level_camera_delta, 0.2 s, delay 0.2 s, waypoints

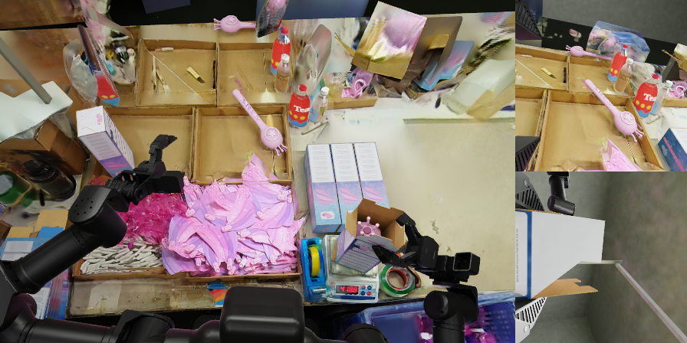R 312 881 261, -85 -42 32, 36 -3 93, 86. L -226 939 510, 32 53 79, 11 80 -59, 108. Camera 1282, 0 90 43, 100 -1 0

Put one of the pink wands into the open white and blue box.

R500501500499500500521 L501500500499501501499
